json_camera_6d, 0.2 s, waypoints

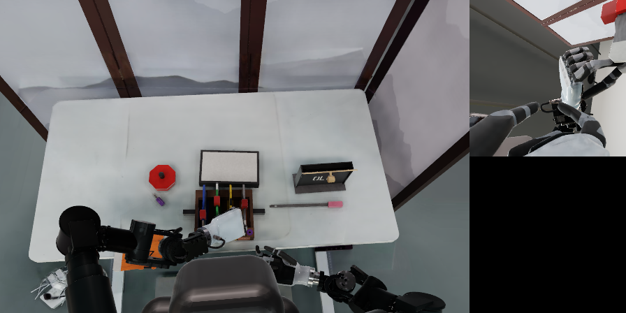R 77 255 1105, -54 -74 -40, -69 13 71, 23, tips -29 132 183, -35 171 192, -34 130 137, -57 132 135, -75 133 133. L -8 206 1186, -1 16 99, 100 -3 2, 11, tips 46 134 179, 52 162 187, 48 129 136, 70 131 131, 89 132 128. Camera 1275, 2 -43 -90
{"right": {"position": [0.077, 0.255, 1.105], "rotation": [0.476, -0.662, 0.579, -0.691, 0.126, 0.711], "gripper": 0.023, "thumb": [-0.029, 0.132, 0.183], "index": [-0.035, 0.171, 0.192], "middle": [-0.034, 0.130, 0.137], "ring": [-0.057, 0.132, 0.135], "little": [-0.075, 0.133, 0.133]}, "left": {"position": [-0.008, 0.206, 1.186], "rotation": [-0.029, -0.987, 0.160, 0.999, -0.026, 0.019], "gripper": 0.011, "thumb": [0.046, 0.134, 0.179], "index": [0.052, 0.162, 0.187], "middle": [0.048, 0.129, 0.136], "ring": [0.070, 0.131, 0.131], "little": [0.089, 0.132, 0.128]}}

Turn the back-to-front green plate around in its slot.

{"right": {"position": [0.077, 0.255, 1.105], "rotation": [0.475, -0.662, 0.580, -0.692, 0.126, 0.711], "gripper": 0.028, "thumb": [-0.029, 0.133, 0.182], "index": [-0.035, 0.171, 0.192], "middle": [-0.034, 0.130, 0.137], "ring": [-0.057, 0.132, 0.135], "little": [-0.075, 0.133, 0.133]}, "left": {"position": [-0.008, 0.199, 1.163], "rotation": [-0.030, -0.988, 0.152, 0.999, -0.027, 0.018], "gripper": 0.017, "thumb": [0.045, 0.134, 0.179], "index": [0.052, 0.162, 0.187], "middle": [0.048, 0.129, 0.136], "ring": [0.070, 0.131, 0.131], "little": [0.089, 0.132, 0.128]}}
